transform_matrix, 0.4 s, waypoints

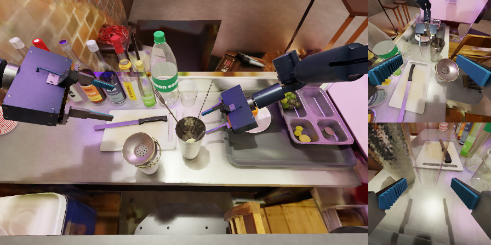R 504 -76 68, -12 85 -51, 99 14 0, 77. L 423 188 297, 14 -80 -59, -98 -19 2, 92. Base. Head 0 57. Camera 153 3 618, 54 1 -84, -1 -100 -1
right matrix: -0.073 0.991 -0.115 0.504 0.507 0.136 0.851 -0.076 0.859 0.003 -0.512 0.068; gripper: 0.077
left matrix: 0.131 -0.981 0.140 0.423 -0.575 -0.191 -0.796 0.188 0.808 0.024 -0.589 0.297; gripper: 0.092
base: 0.000 0.000 0.000
head: -0.001 1.000

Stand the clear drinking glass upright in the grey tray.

right matrix: -0.071 0.991 -0.116 0.497 0.509 0.136 0.850 -0.028 0.858 0.002 -0.514 0.054; gripper: 0.074
left matrix: 0.132 -0.981 0.141 0.423 -0.574 -0.192 -0.796 0.188 0.808 0.024 -0.589 0.297
